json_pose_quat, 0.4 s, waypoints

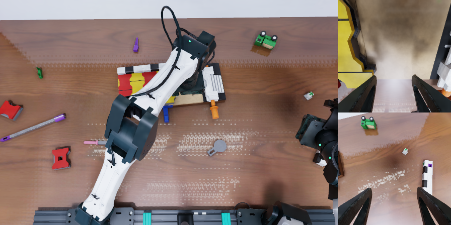R 247 -337 204, 67 -24 -70, -33 -94 0, 62. L 402 -5 65, 2 3 -100, 11 -99 -3, 51. Camera 54 30 794, 35 2 -93, 0 -100 -2
{"right": {"position": [0.247, -0.337, 0.204], "rotation": [0.067, 0.909, -0.154, 0.380], "gripper": 0.062}, "left": {"position": [0.402, -0.005, 0.065], "rotation": [0.015, -0.998, -0.052, -0.013], "gripper": 0.051}}

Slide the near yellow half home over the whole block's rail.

{"right": {"rotation": [0.066, 0.909, -0.154, 0.381]}, "left": {"position": [0.397, -0.011, 0.050], "rotation": [0.003, -0.999, -0.048, 0.001]}}
